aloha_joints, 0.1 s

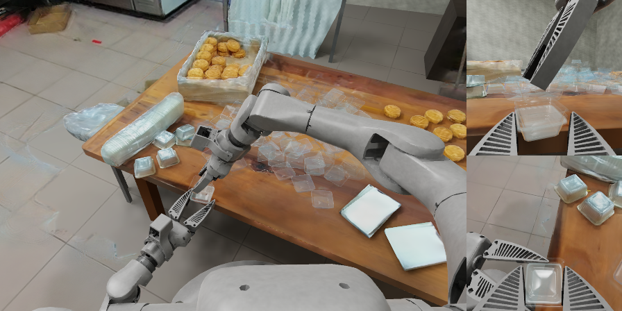R joints 2 -18 -80 -82 50 -59 26, 547 144 85, 13 48 -87, 97 -25 0, 54. L joints 86 15 1 -75 -15 -30 -35, 530 144 19, 84 -54 -3, -54 -84 0, 73. Camera -58 38 848, 68 0 -73, -2 -100 -2
[1.508, 0.257, 0.019, -1.307, -0.257, -0.520, -0.605, 0.61, 0.029, -0.311, -1.394, -1.429, 0.866, -1.032, 0.455, 0.45]

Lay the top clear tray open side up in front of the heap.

[1.509, 0.257, 0.019, -1.307, -0.257, -0.520, -0.605, 0.56, 0.027, -0.317, -1.391, -1.434, 0.869, -1.035, 0.450, 0.43]
